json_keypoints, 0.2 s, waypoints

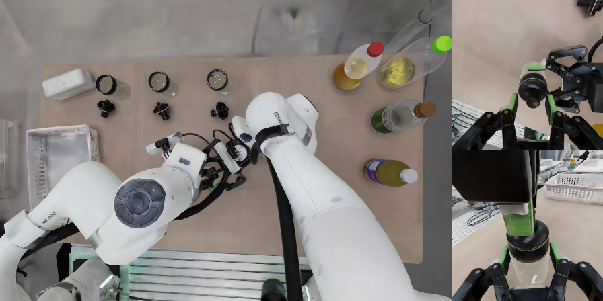R 381 -39 70, -55 80 -25, 82 57 0, 62. L 380 -36 143, -1 0 -100, 42 -91 0, 44. Camera 449 -206 852, 1 14 -99, 0 -99 -14
{"right": {"points": [446.9, -134.9, 100.5, 347.0, -62.7, 70.3, 414.7, -16.0, 70.1]}, "left": {"points": [380.2, -36.2, 262.6, 393.1, -65.1, 142.5, 366.0, -6.7, 142.8]}}

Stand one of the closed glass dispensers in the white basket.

{"right": {"points": [446.8, -134.9, 100.6, 363.6, -51.2, 70.4, 398.1, -27.4, 70.3]}, "left": {"points": [381.6, -36.7, 261.8, 386.0, -47.1, 141.7, 375.9, -25.2, 141.8]}}
